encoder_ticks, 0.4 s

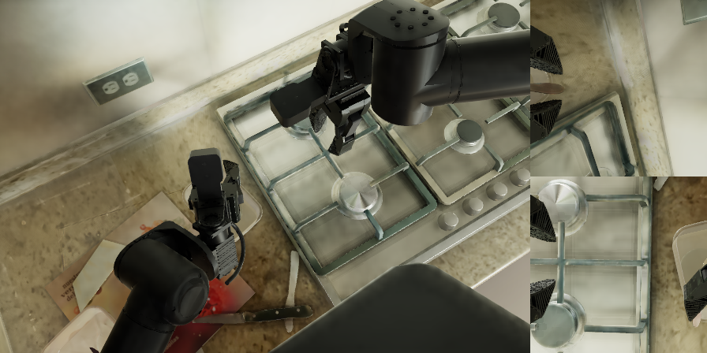R joints -77 -62 88 -124 -6 61 68, 399 -257 124, 0 5 -100, 100 0 0, 44. L joints -24 21 -52 -109 56 42 48, 480 -56 64, 73 -30 -61, -38 -93 0, 31. Camera 149 19 814, 32 -19 -93, -50 -87 0
1174,1341,3053,640,1980,2736,2822,44,1775,2285,1456,811,2684,2530,2593,31

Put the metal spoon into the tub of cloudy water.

1174,1341,3053,640,1980,2736,2822,45,1758,2279,1490,759,2746,2594,2649,32
